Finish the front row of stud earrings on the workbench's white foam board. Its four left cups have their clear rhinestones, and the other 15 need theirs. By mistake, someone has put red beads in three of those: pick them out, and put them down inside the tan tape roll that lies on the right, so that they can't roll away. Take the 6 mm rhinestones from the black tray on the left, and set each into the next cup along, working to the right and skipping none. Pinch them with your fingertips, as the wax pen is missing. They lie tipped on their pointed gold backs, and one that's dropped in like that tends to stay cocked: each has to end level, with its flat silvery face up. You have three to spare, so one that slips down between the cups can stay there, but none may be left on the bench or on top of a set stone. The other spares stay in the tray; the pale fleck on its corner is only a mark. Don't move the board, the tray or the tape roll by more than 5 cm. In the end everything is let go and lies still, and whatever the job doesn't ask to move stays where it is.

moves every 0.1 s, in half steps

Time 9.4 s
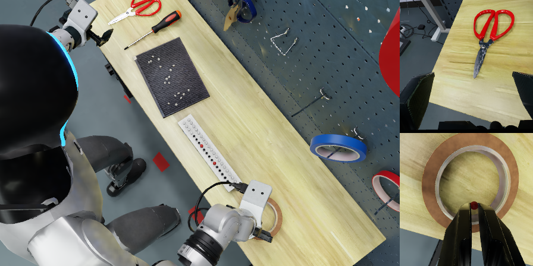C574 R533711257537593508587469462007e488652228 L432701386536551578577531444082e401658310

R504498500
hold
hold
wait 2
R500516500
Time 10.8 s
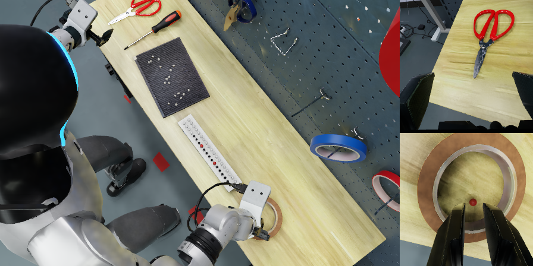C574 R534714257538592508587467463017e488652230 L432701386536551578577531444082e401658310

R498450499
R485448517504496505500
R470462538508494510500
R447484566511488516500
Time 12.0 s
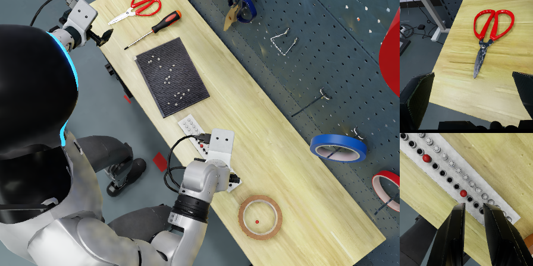C574 R510708290510594532599495484017e488654241 L432701386536551578577531444082e401658310

R484526518504496505500
R494518506
R495510504
R493504503
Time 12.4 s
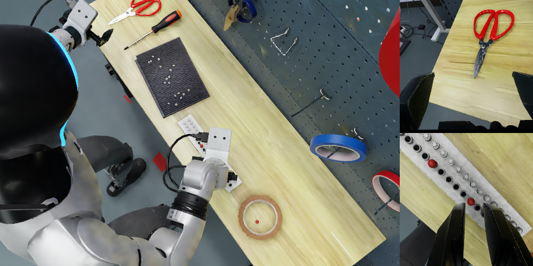C574 R509711291509594533599496485017e487655242 L432701386536551578577531444082e401658310

R493502503
R493500503
R493500503
R496500502
R496500502
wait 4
R500506500
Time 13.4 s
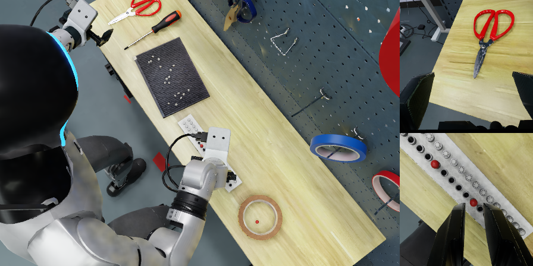C574 R508711292508594533599497485017e487655242 L432701386536551578577531444082e401658310

R500512500
R503518499
R504514498
R502508497
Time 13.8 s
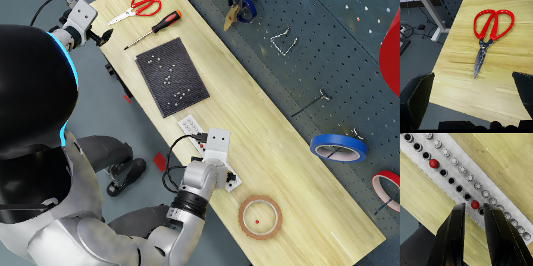C574 R508713292507594534599498485017e487655243 L432701386536551578577531444082e401658310

hold
hold
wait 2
R502500501500500500495
R502500501500500500495
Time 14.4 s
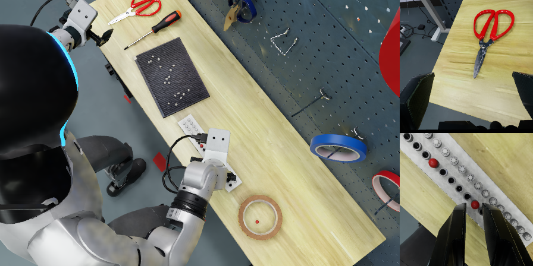C574 R508713292507594534599498485014e487655243 L432701386536551578577531444082e401658310

R500500500500500500495
R502498501500500500495
R502498501500500500495
R502498501500500500495
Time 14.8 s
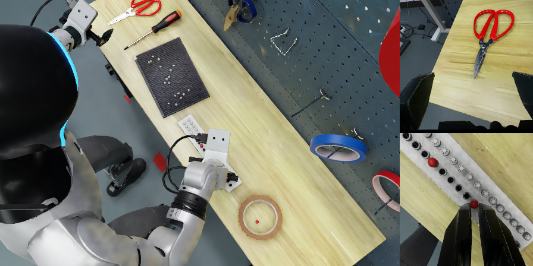C574 R508713291507594533599498485007e487655243 L432701386536551578577531444082e401658310

R502498501500500500495
R502500501500500500495
R501500498500500500495
R501490498500500500507
R500480500
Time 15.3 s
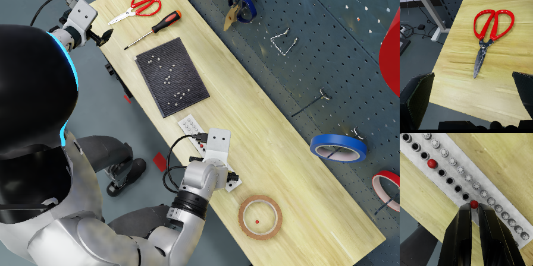C574 R508713292508594534599497485007e487655243 L432701386536551578577531444082e401658310

R500482500
R500490500
hold
hold
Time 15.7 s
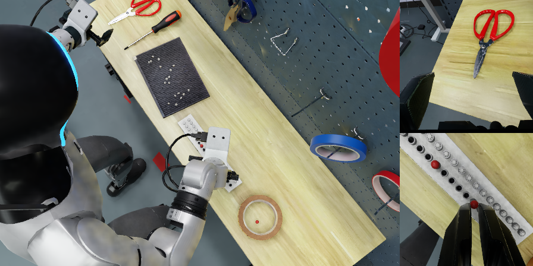C574 R508711292508594533599497486007e487655242 L432701386536551578577531444082e401658310

hold
hold
hold
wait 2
R519486477496506495500
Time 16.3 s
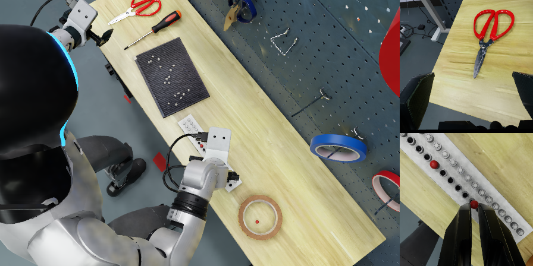C574 R508711292508594534599497485007e487655242 L432701386536551578577531444082e401658310

R538472453490512489500
R564476419485520482500
R579488398481526477500
R592496385480528471500
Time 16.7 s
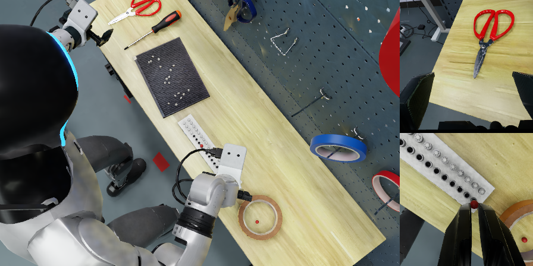C574 R519707277520595523596486474007e489653235 L432701386536551578577531444082e401658310

R600496383479528469500
R586506403484524473500
R572518418486520477500
R543522449492512486500
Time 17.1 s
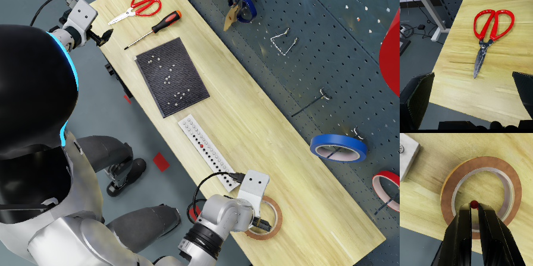C574 R532709262535593511589471464007e489652230 L432701386536551578577531444082e401658310

R524518473494506491500
R510512487496502495500
R504506493
R506502494
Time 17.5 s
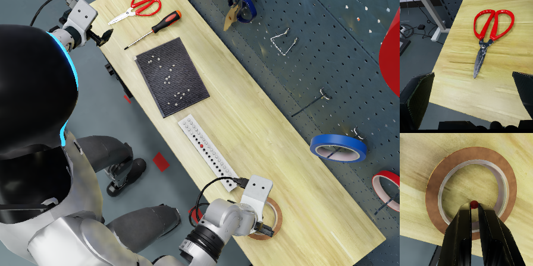C574 R534711260538592509587468463007e489652230 L432701386536551578577531444082e401658310

R503502495
R503502495
R503500495
R503500495
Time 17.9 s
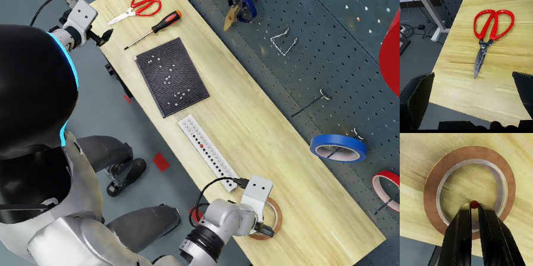C574 R534711260538592509587467463007e489652230 L432701386536551578577531444082e401658310

hold
hold
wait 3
R498518499
R498534499
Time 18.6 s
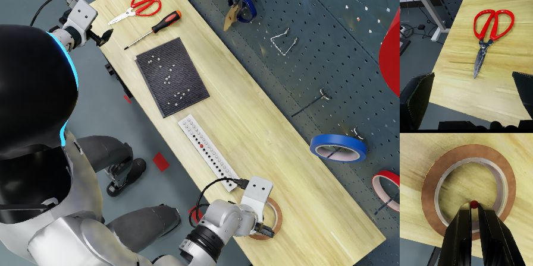C574 R534712259538592508587467463007e489652231 L432701386536551578577531444082e401658310

R501528498500500500514
R503512499500500500510
R502500504501500498505
R501498506
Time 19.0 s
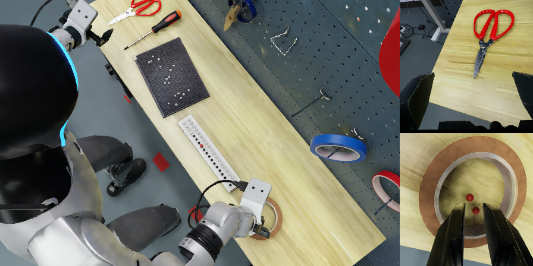C574 R534715258538592508587467463017e488653232 L432701386536551578577531444082e401658310

R501498506
R500498504
R500472504
R500446504
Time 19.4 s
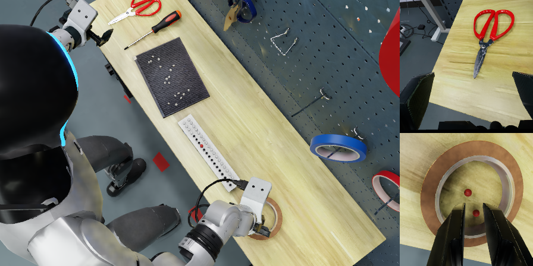C574 R534714259539592508587467463017e488653231 L432701386536551578577531444082e401658310

R480448528504496505500
R460464546505492510500
R431486582510486518500
R411494607514480523500
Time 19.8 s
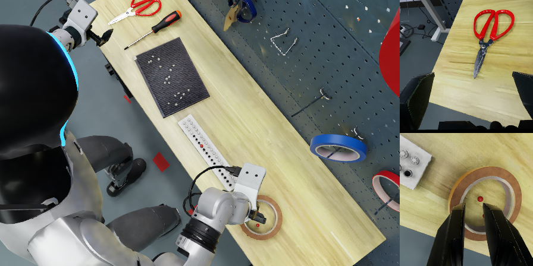C574 R527706269533593515590473467017e489653233 L432701386536551578577531444082e401658310

R400500620515478526500
R401502615513478525500
R399502614514478523500
R398504616514478523500
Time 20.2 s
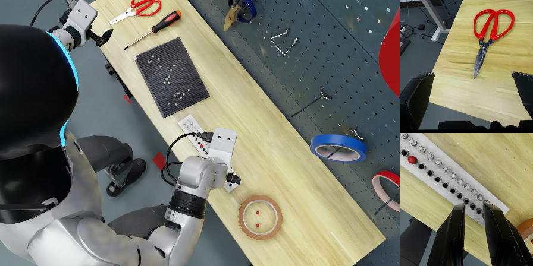C574 R510706291518594528597489477017e487655244 L432701386536551578577531444082e401658310

R416510594512482519500
R434520572508486514500
R460528541505490508500
R481530519502494504500
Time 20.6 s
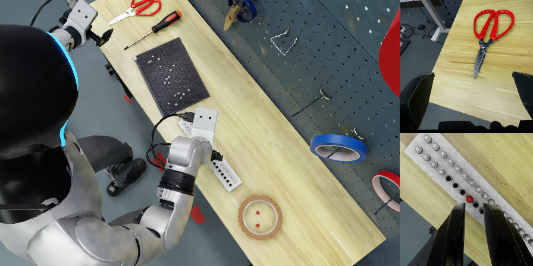C574 R501709302509594533599497484017e483656252 L432701386536551578577531444082e401658310

R492518505
R491508506
R490502505
R489502503
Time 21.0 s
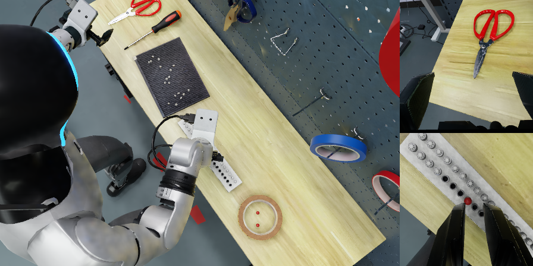C574 R501711302509594533599496484017e483656252 L432701386536551578577531444082e401658310

R490500505
R490500505
R492500505
R493500503
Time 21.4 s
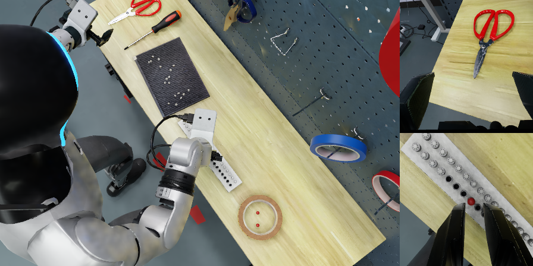C574 R500711302508594533599497485017e483656252 L432701386536551578577531444082e401658310

R496500502
hold
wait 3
R500506500
R500512500
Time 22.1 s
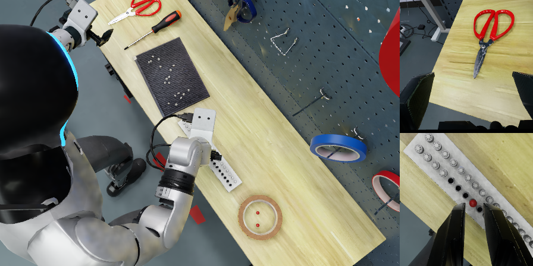C574 R500711303508594534599497485017e483656252 L432701386536551578577531444082e401658310

R500516500
R501512498
R502508497
R502504497
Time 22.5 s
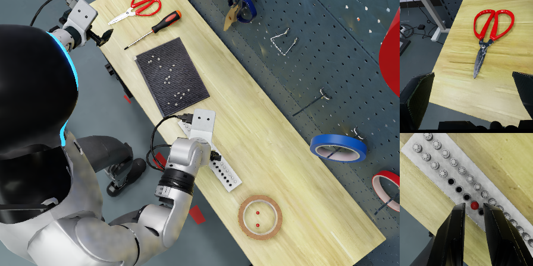C574 R500713303507594534599498485017e483656252 L432701386536551578577531444082e401658310

hold
R502502497
R502502497
R502502497
hold
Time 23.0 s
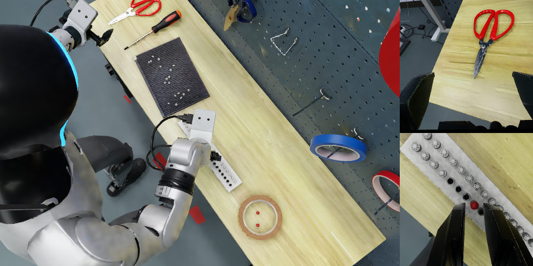C574 R500713303507594534599497485017e483656252 L432701386536551578577531444082e401658310

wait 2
R500500500500500500495
R500500500500500500495
R501500498500500500495
R500500500500500500495
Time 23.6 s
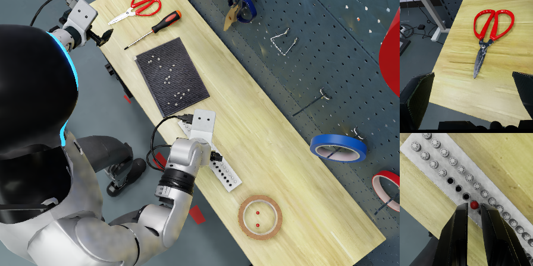C574 R500713303507594534599497485010e483656252 L432701386536551578577531444082e401658310

R500500500500500500495
R500500500500500500495
R500500500500500500495
R500500500500500500495
